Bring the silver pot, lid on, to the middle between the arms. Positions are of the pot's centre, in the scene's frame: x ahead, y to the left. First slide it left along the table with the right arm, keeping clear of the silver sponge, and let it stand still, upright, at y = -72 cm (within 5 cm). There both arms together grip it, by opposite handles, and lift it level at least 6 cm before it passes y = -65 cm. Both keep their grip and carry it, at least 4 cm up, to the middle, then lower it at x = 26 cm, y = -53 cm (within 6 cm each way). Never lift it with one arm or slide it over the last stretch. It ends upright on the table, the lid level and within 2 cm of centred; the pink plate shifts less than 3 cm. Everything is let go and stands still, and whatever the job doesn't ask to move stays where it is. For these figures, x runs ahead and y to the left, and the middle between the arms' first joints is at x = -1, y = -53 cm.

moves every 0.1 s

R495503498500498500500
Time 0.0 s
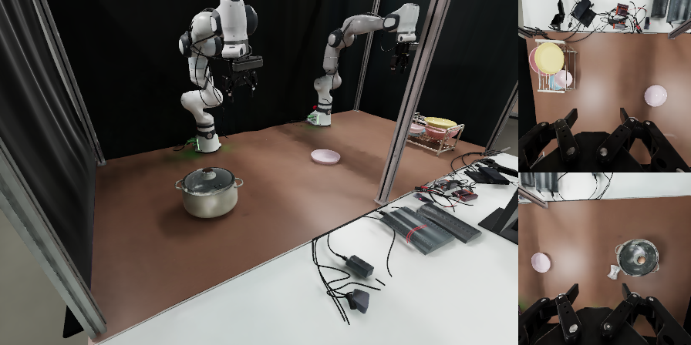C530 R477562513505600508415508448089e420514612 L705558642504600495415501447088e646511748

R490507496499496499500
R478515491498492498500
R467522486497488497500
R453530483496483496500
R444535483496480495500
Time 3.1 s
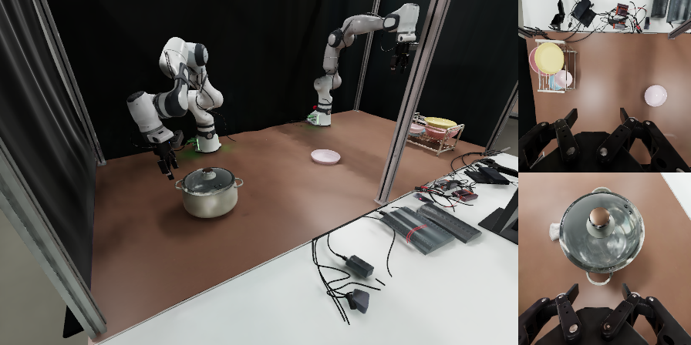C530 R402636484522598502509501400089e404523592 L705558642504600495415501447088e646511748

R501500497
hold
hold
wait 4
R500510505500503500500
R499520509499505500500
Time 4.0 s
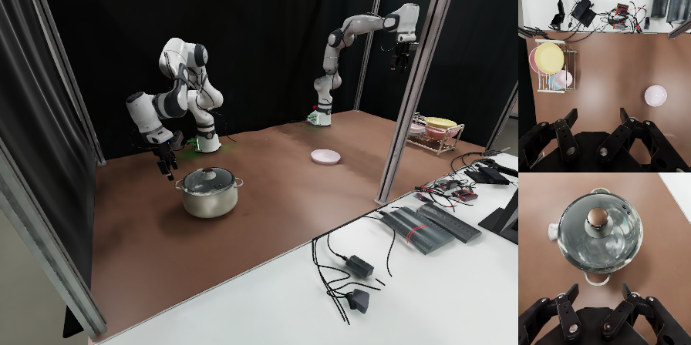C530 R402637483523597502508500400089e404524591 L705558642504600495415501447088e646511748

R500537511499506500500
R500550513499507500500
R503552511500505501500
R505548508500503501500
R509534505
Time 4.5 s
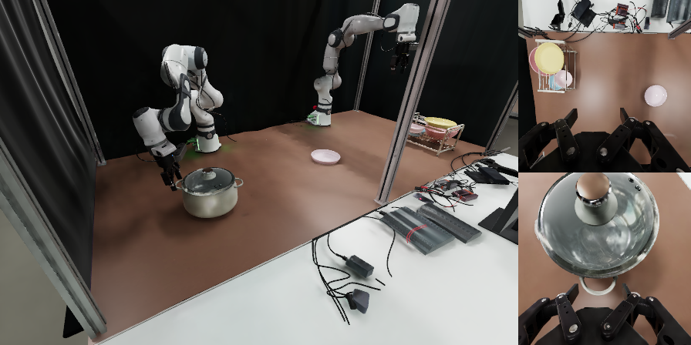C530 R403653485523597501503500400089e404527587 L705558642504600495415501447088e646511748

R511522504
R513510503
R513503504
R513500503
R514500502
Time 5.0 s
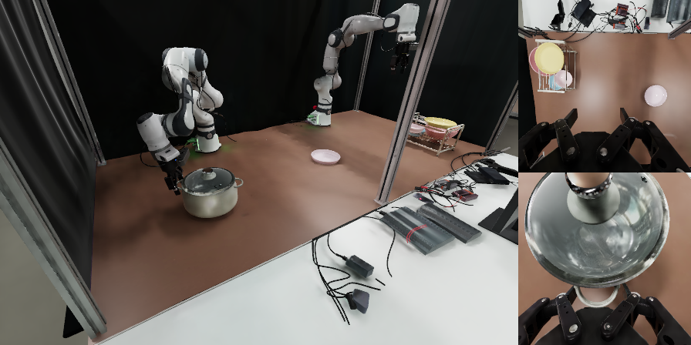C530 R405657485523597501503500400089e404529585 L705558642504600495415501447088e646511748

R520500500499500501500
R525500499
R531500496499498501500
R536500493499498501500
R544500490499496501500
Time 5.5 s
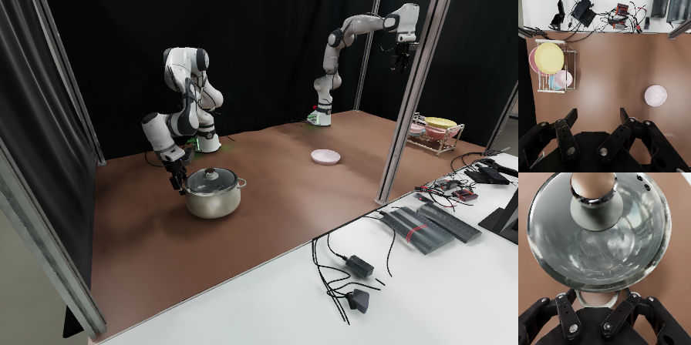C530 R412656484524597501507499400089e406529585 L705558642504600495415501447088e646511748

R551501487500495501500
R557502486500493501500
R560504485501492502500
R561505486502490502500
R560506488503489503500
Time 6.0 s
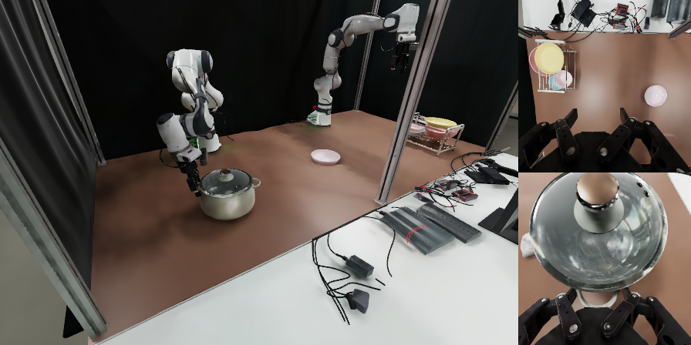C530 R430655479525597501517497401089e411531582 L705558642504600495415501447088e646511748

R556506490503489503500
R552506492503489503500
R545506495503490503500
R540506497503491503500
R532506499502493503500
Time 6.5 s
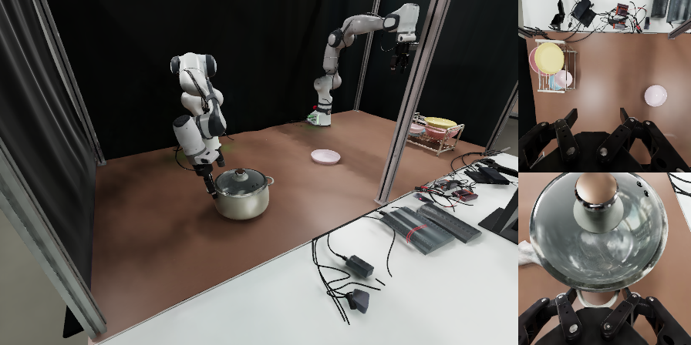C530 R446655475524597505529497404089e415536578 L705558642504600495415501447088e646511748

R527505500502494503500
R520505501502495503500
R516504502502496503500
R512504503502497503500
R510504504502498503500
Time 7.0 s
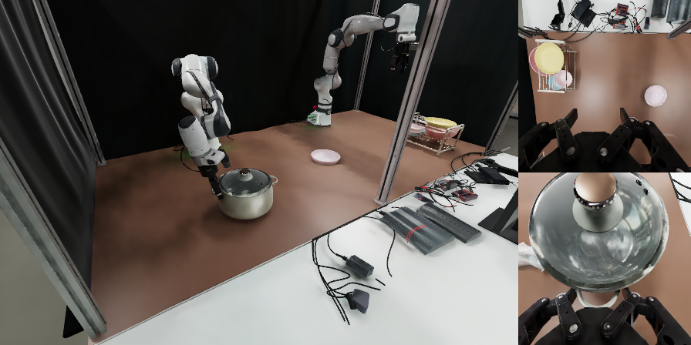C530 R451656474524597506533498406089e417538577 L705558642504600495415501447088e646511748

R509504504502498503500
R509504504502499503500
R508504504502499503500
R508504504502499503500
R508504504502499503500
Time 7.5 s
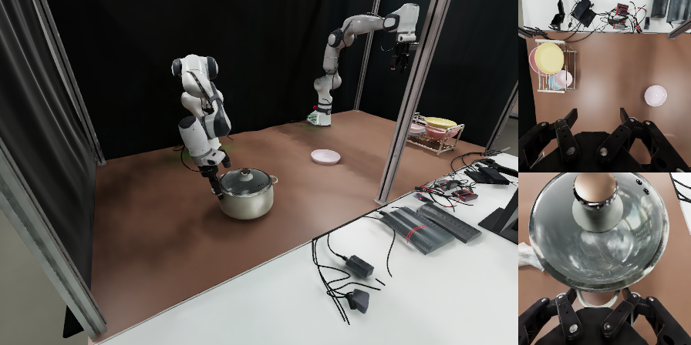C530 R451656474523597506534498406089e417538577 L705558642504600495415501447088e646511748

R508504505502499503500
R506504505
R506504505
R505504505
R504504505
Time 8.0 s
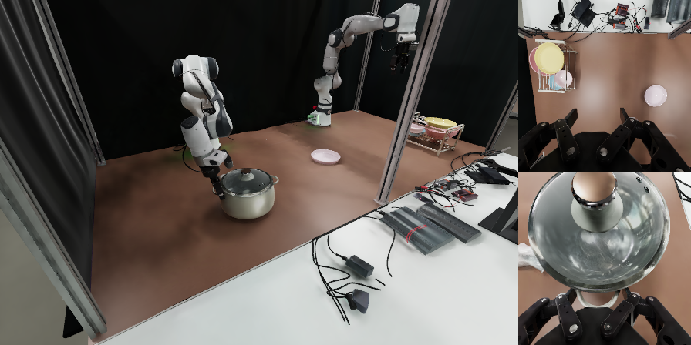C530 R452656474522597507534499406089e418539576 L705558642504600495415501447088e646511748

R503504504
R503503504
R502503504
R502503504
R502503504
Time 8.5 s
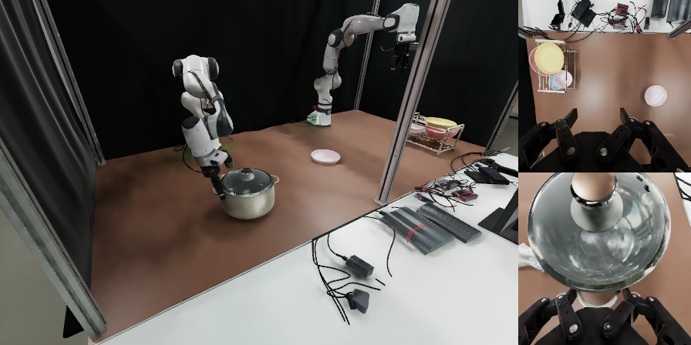C530 R453656475522597507534499406089e418539576 L705558642504600495415501447088e646511748

R501503504
R501502503
R501502503
R500502503
R500502503
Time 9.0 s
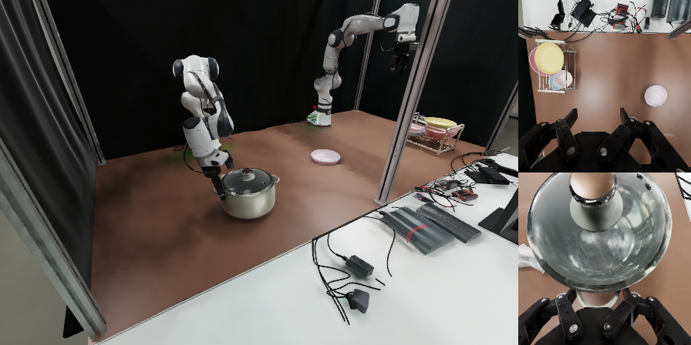C530 R453656475521597508534500406089e418539576 L705558642504600495415501447088e646511748

R499501502
R499501502
R499501502
R499501502
R502501501500498500500
R505501500500497500500
R511501499500495500500
R517501498500492500500
R525500496500489500500
R532500495500487499500
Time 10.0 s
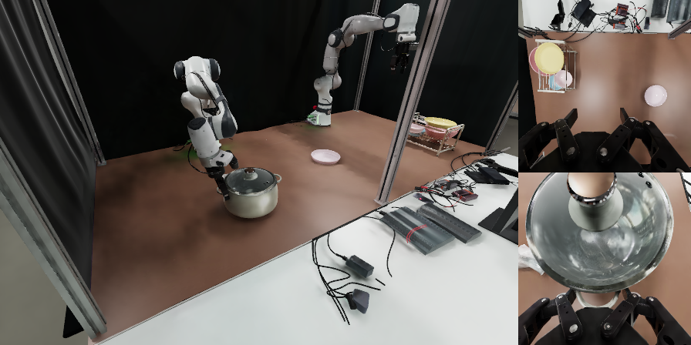C530 R457657475520598509538501408089e420540575 L705558642504600495415501447088e646511748

R540500494499484499500 L494503497
R545500494499482499500 L488506495500499500500
R550500496499481499500 L474512488500498501500
R554500498500481498500 L461518483499496501500
R555500502500481498500 L445525476499495502494
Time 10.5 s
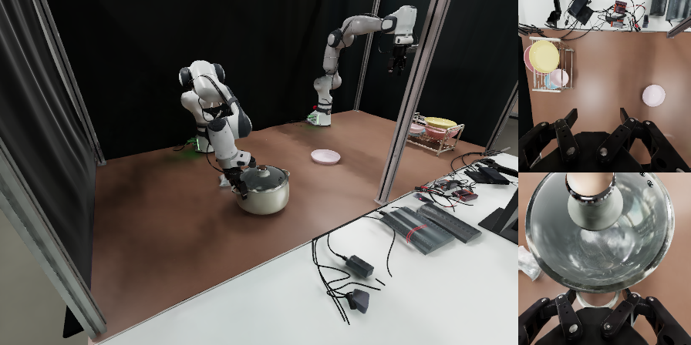C530 R475657476517598514557502418089e426547572 L698562639504600496416501446087e645511748

R555499505500482498500 L434530472498494502494
R553499509499483498500 L425533470498493502486
R552499513499484498500 L421535470498492503490
R550498518499486499500 L419536470498491503484
R548497522499487499500 L420537469498491503491
